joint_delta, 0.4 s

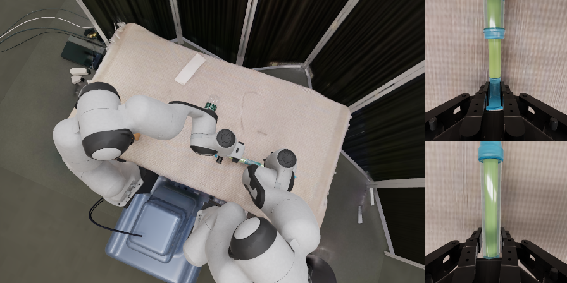R joints -111 15 83 -161 -42 157 49, 343 -364 52, 0 0 -100, -99 -13 0, 26. L joints -12 21 -36 -137 26 151 -32, 313 -137 51, 0 0 -100, -99 -13 0, 16. Camera 126 -178 1204, 18 9 -98, 44 -90 0

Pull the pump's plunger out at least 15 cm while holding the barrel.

R508500494500499502501474 L500501501502500500500484
